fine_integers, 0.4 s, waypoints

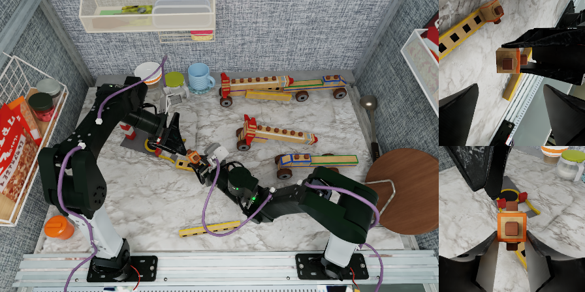R 285 87 142, 70 72 1, 72 -70 0, 32. L 303 138 185, -8 -79 -61, -49 -50 71, 80. Camera -117 3 859, 54 1 -84, -1 -100 -2
28521,8695,14219,-17410,-7376,-17635,3171,30252,13813,18509,21516,-6124,1976,8041

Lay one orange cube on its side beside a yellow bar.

28521,8695,14218,-17377,-7355,-17653,0,30017,9567,15407,21476,-6182,2059,8092
